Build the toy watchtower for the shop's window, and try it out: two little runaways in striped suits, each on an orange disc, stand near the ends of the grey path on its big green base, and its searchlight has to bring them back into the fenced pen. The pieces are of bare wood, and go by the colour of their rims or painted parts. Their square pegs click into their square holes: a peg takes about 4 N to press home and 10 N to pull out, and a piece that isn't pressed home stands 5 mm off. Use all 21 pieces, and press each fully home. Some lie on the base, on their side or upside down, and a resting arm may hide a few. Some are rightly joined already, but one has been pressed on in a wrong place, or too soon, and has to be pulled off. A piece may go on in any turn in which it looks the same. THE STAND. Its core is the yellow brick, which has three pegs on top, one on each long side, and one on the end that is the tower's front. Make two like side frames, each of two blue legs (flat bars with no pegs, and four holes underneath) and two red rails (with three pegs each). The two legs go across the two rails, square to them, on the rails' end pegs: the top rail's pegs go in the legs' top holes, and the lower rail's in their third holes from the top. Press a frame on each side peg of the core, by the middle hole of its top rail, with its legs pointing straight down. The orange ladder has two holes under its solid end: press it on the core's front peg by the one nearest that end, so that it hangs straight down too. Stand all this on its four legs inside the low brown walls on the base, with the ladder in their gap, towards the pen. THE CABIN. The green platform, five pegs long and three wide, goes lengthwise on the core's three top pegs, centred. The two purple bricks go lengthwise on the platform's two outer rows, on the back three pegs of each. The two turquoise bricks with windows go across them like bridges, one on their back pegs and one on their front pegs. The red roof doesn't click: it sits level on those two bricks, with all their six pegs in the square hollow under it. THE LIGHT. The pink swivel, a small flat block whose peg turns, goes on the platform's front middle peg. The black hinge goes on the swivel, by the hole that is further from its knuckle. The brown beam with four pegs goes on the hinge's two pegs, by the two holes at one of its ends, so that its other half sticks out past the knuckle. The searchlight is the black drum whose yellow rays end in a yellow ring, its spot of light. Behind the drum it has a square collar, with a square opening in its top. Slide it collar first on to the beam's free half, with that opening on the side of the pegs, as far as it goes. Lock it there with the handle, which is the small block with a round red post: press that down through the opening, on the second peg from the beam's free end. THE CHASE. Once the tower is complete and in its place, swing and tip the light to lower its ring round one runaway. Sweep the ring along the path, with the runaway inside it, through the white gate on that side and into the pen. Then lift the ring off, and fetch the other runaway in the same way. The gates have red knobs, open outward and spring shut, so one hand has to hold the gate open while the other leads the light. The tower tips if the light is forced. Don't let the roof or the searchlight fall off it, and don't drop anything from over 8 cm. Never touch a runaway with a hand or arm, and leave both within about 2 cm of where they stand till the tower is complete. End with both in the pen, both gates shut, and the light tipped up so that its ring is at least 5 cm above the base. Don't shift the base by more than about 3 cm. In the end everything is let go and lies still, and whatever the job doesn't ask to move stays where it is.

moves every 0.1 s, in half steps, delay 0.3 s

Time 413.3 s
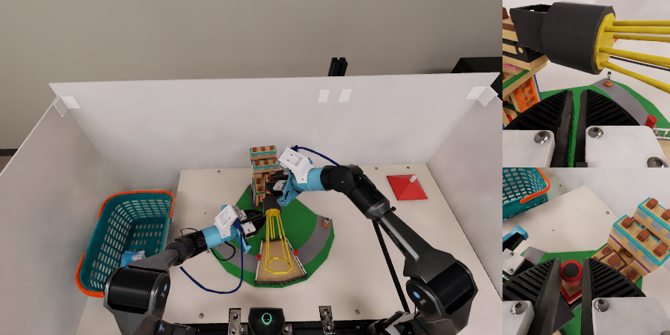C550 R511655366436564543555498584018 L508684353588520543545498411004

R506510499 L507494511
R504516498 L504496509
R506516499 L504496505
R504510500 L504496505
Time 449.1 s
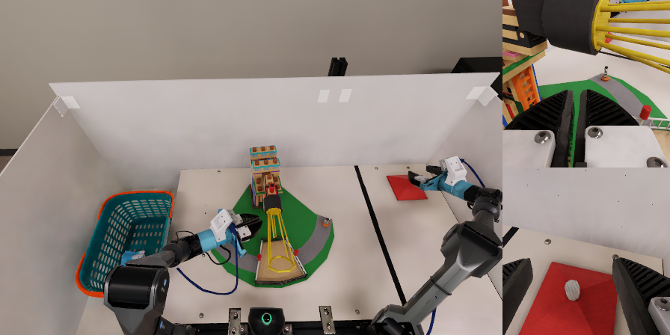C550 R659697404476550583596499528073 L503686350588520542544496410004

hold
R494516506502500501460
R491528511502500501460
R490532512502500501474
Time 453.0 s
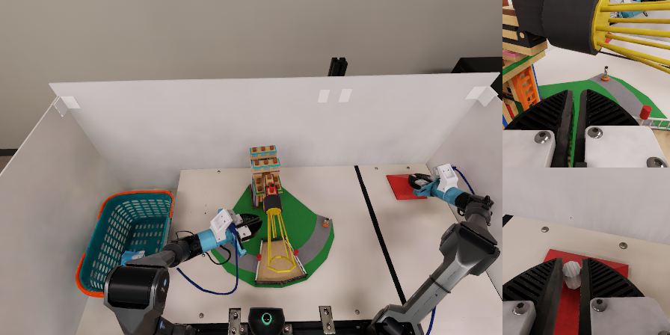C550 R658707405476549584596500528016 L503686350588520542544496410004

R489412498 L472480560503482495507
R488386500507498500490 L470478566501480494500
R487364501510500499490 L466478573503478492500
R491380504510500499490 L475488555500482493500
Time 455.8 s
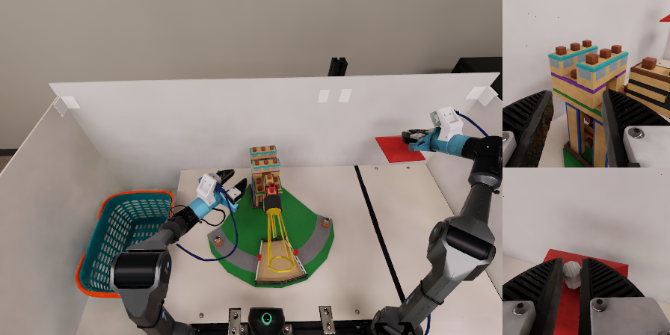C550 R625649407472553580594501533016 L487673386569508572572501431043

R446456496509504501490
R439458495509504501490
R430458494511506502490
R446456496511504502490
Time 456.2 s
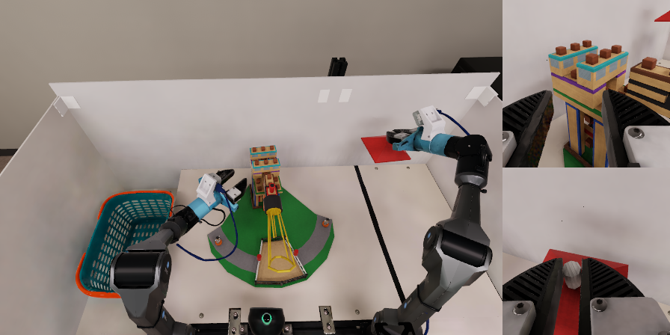C550 R612648406470553579594501535016 L487673386569508572572501431043

R444454495511504502490
R439456495511504502490
R431456497511506502490
R447456498510504504490
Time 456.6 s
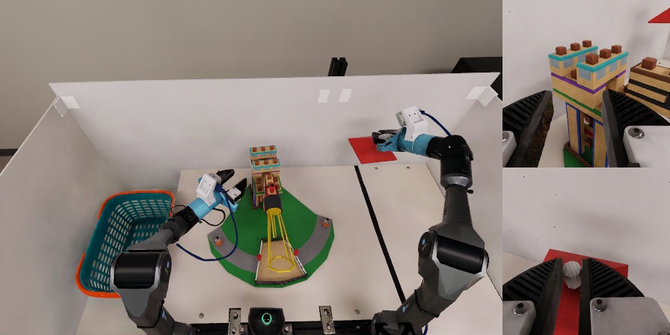C550 R601648406470553579594501535016 L487673386569508572572501431043

R447456498510504504490
R443456497510506504490
R433456498510506504490
R450454497511506505490
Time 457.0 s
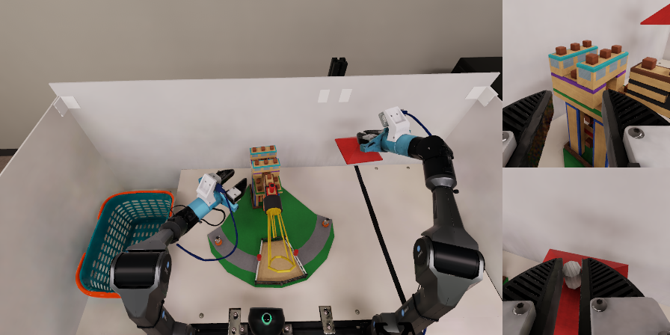C550 R589648406470554579593500536016 L487673386569508572572501431043

R448454496511506505490
R444454498511506505490
R433454501510506506490
R451454500510504506490
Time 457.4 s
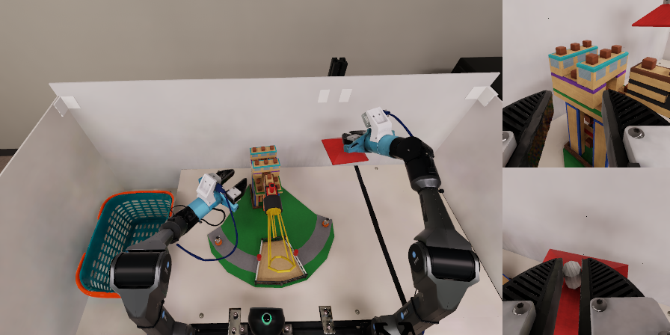C550 R577648406470554579593500536016 L487673386569508572572501431043

R449454499510504506490
R445454501510506506490
R435452502510506506490
R451452502510506506490
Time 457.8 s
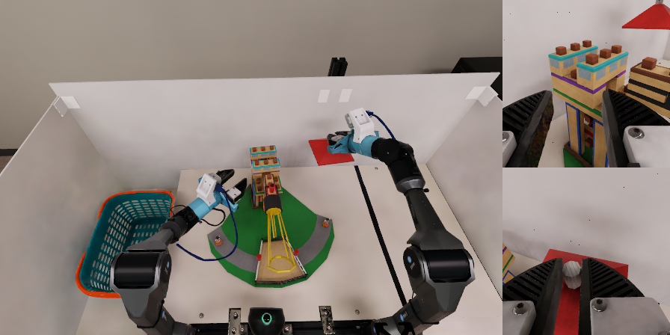C550 R565648406469554578593499537016 L487673386569508572572501431043

R449452506512506507490
R444450507512506507490
R433450510512506507490
R449450506511504509490
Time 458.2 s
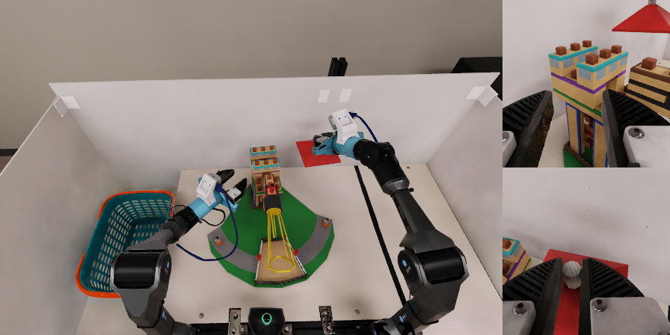C550 R554649405470555578593499537016 L487673386569508572572501431043

R448450508511504509490
R444450507511504509490
R433450510511506509490
R449454506509504508490
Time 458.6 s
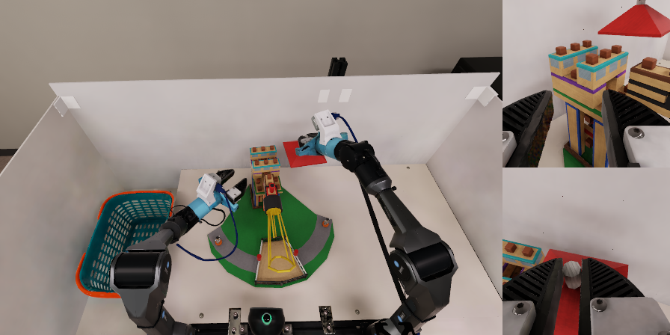C550 R542649405470554578593498537016 L487673386569508572572501431043

R450456504507504507490
R444456503507504507490
R436456505506506509490
R451458502506506509490
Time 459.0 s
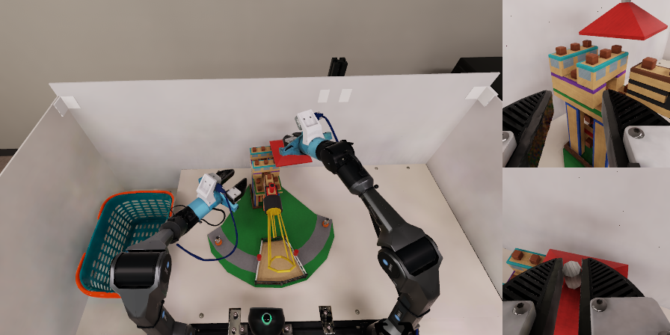C550 R529648405469553579593498538016 L487673386569508572572501431043

R460462503506504509490
R466464505506504509490
R468462506506506509490
R473464505506506509490
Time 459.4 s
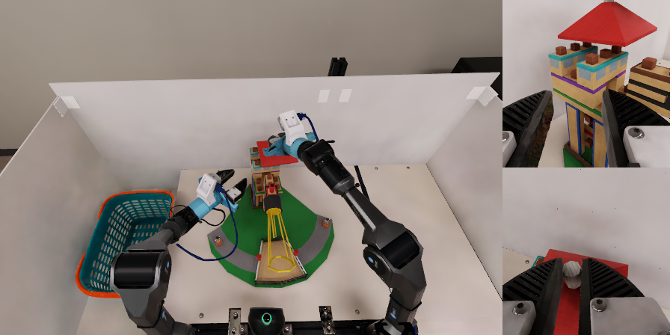C550 R517648405469553579592497538016 L487673386569508572572501431043

R477462502506504509490
R491466504506504509490
R501468506506504509490
R507472507505506510490
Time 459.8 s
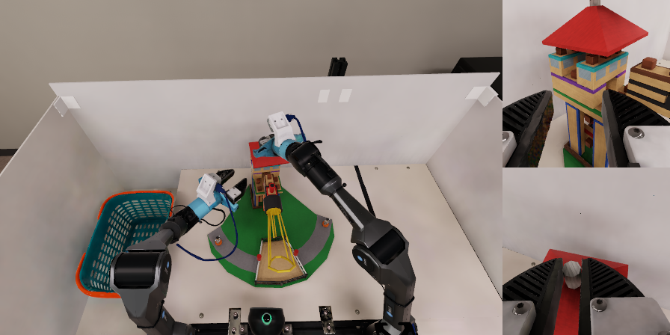C550 R511649406470553579593497538016 L487673386569508572572501431043

R507476507506504509490
R506480506506504509490
R506482506506504509490
R508478503506504509490
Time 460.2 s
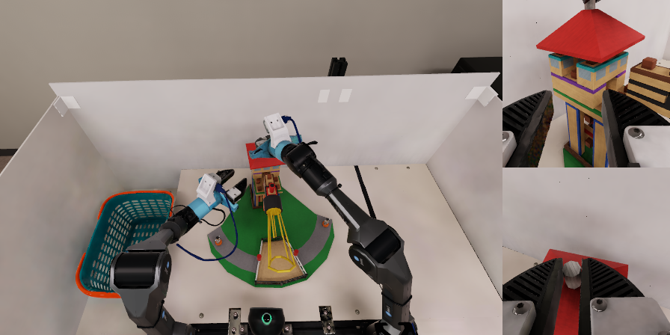C550 R509650406470553579593497537016 L487673386569508572572501431043

R509472501504504509490
R509466501504502509490
R509462501505502510490
R509460501505502510490
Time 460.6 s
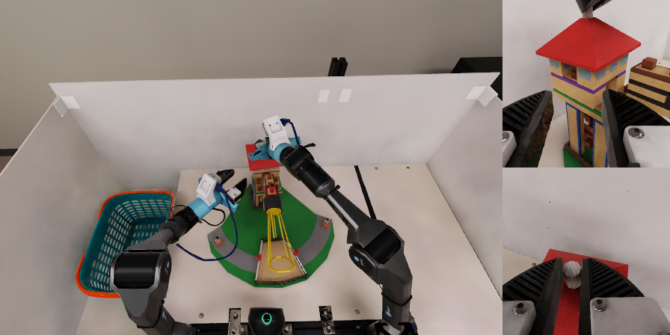C550 R509653406470552580593496537016 L487673386569508572572501431043

R509462501505504510490
R508464503504502509490
R506466501505502508490
R503470499504502505490
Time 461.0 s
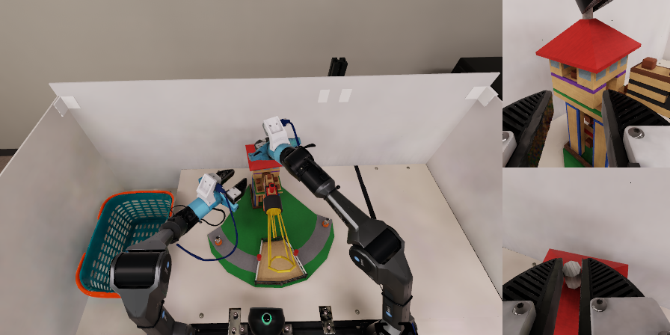C550 R509653406470552580593496537016 L487673386569508572572501431043

R503480499
R502492501
R503504502
R503508502
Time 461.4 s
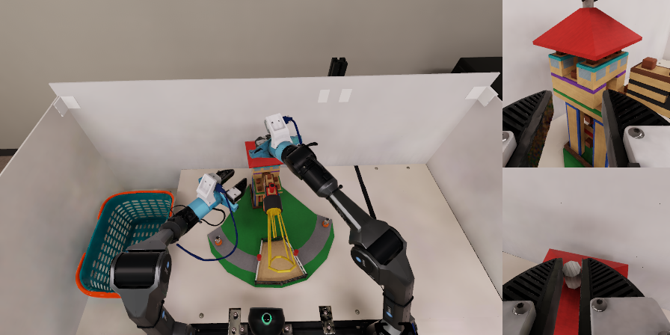C550 R509648406469549581593500536016 L487673386569508572572501431043

R503508502
R502508501
R502508501
R499506502
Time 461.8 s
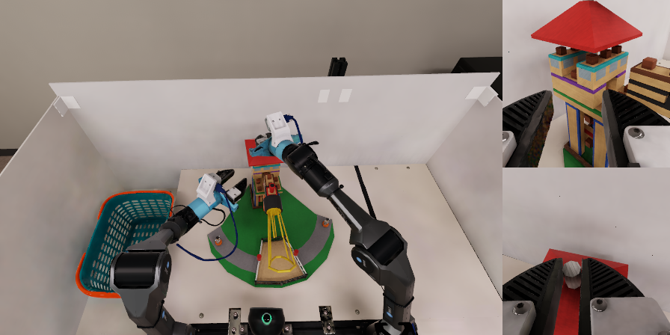C550 R509648406469549581593500536016 L487673386569508572572501431043

R499506502
R499506502
hold
hold
hold
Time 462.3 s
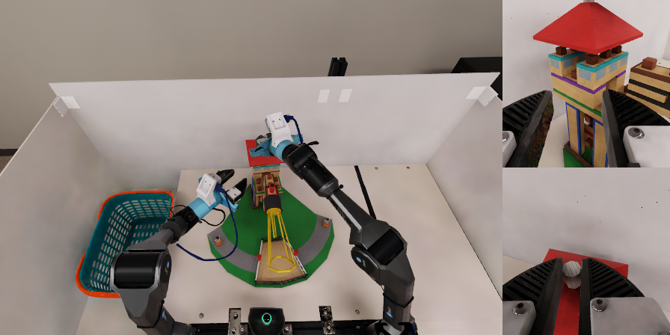C550 R510648406470550581593499535016 L487673386569508572572501431043

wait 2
R503504499501500503490
R504510500
R503510499
R503502499
R506494499
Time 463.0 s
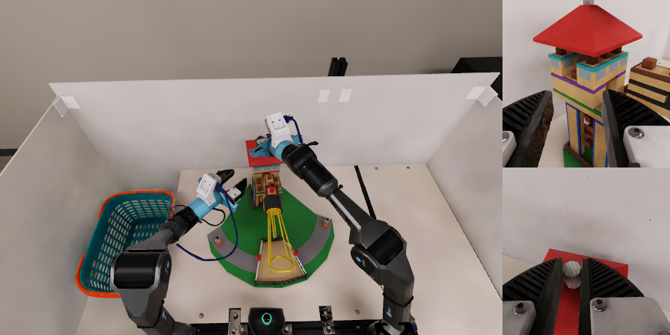C550 R509649406470550581593499535016 L487673386569508572572501431043

R506488499
R506488499
R504490500
R504490500
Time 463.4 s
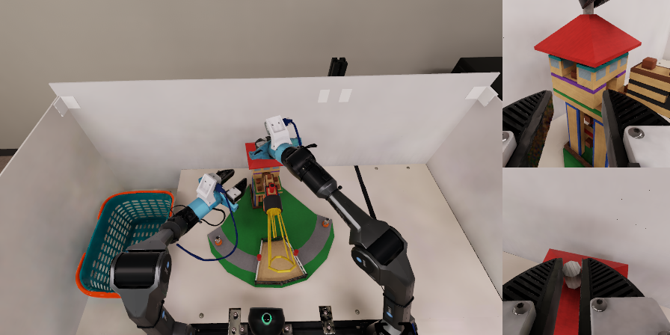C550 R509652406469551581593500536016 L487673386569508572572501431043

R504492500
R503496499
hold
hold
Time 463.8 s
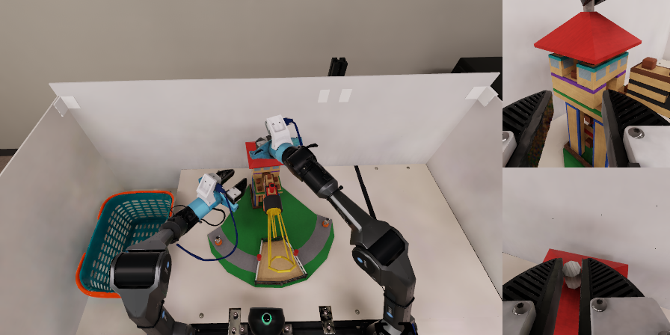C550 R509651406469550581593500536016 L487673386569508572572501431043

hold
hold
hold
R497500498
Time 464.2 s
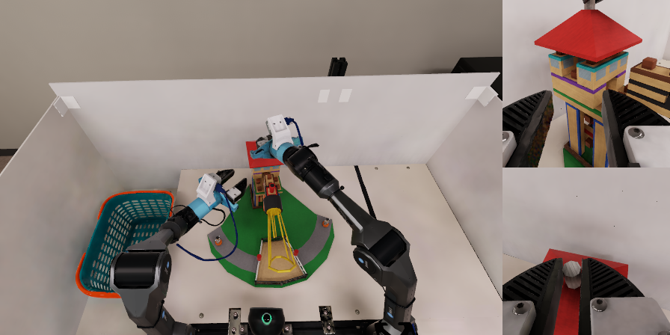C550 R510650406469549581593500536016 L487673386569508572572501431043

R495502497499498502490
R495502497
R496502500
R497500498
hold
R497500498
R497500498
hold
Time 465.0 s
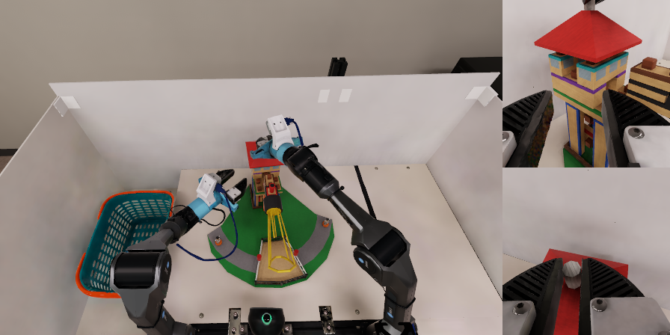C550 R510650406469549581593501536016 L487673386569508572572501431043

hold
hold
hold
hold
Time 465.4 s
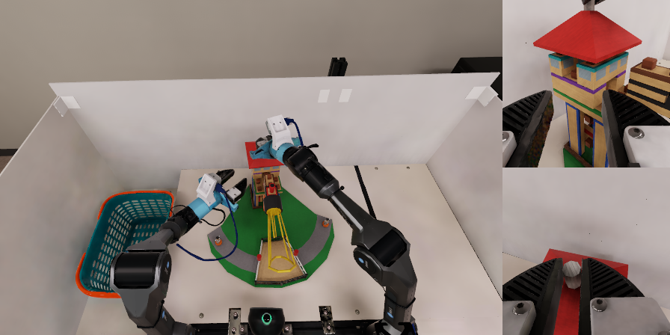C550 R509651406468549581593501536016 L487673386569508572572501431043

hold
R500506500
R500510500
R500514500
R502516501
R502514501
R502514501
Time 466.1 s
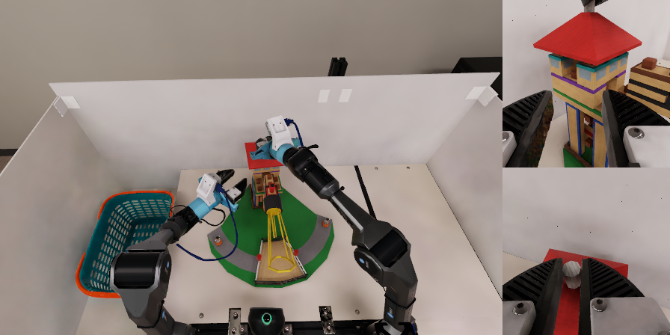C550 R509652406467549581593501537016 L487673386569508572572501431043

R501518503
R498524503
R498522503
R498522503
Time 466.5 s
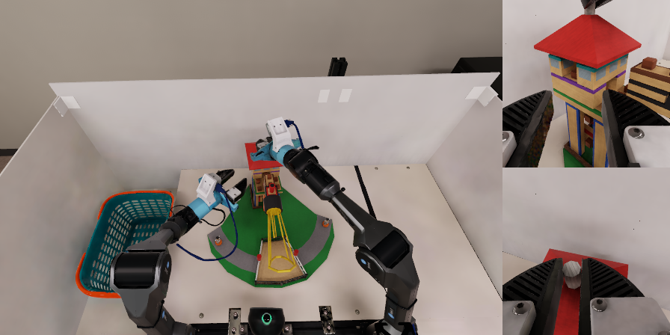C550 R509652406467548581593501537016 L487673386569508572572501431043

R497520501
R497520501
R497520501
R497520501
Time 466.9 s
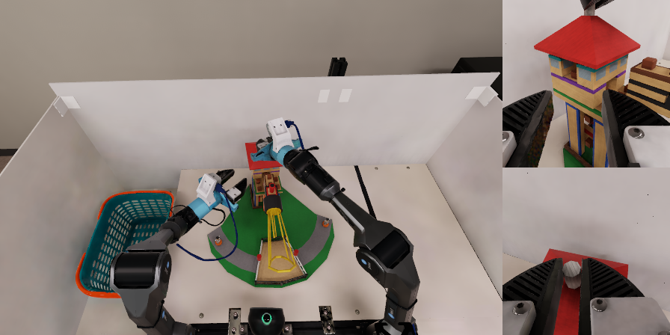C550 R510652406467548582593501537016 L487673386569508572572501431043

R497518501
R499510502
R499504502
R501504503
R501504503
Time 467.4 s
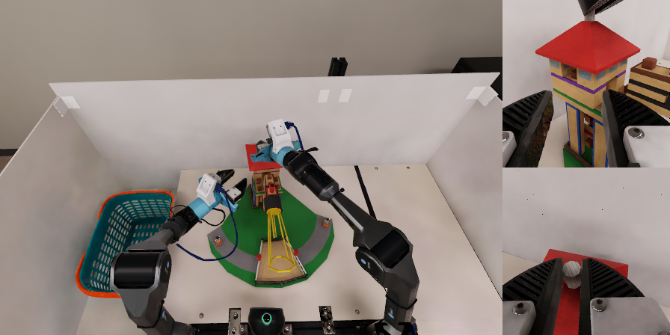C550 R510654406468549581593502536016 L487673386569508572572501431043

R501504503
R499504502
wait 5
R501500498 L490502486502488508500
R501496498 L480504476503476518500
R501496498498500499519 L467506463501470529500
R501498498498500499519 L459504456498472537500
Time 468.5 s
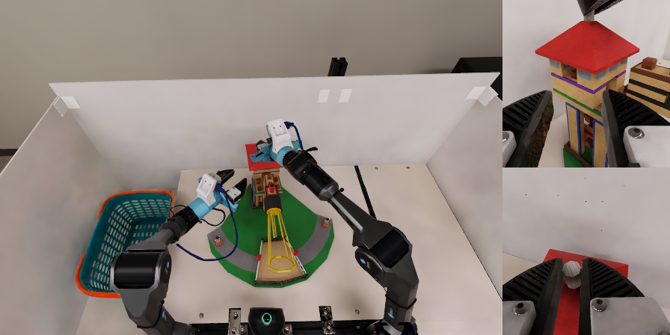C550 R510654406468549581593501536016 L487673386568508573573501432043

R505472484507500500515 L453504451494472539500
R509440468515500502500 L450508448494472539500
R514422459527492505500 L448512444492472540500
R514412455539484510500 L443512441489472540500
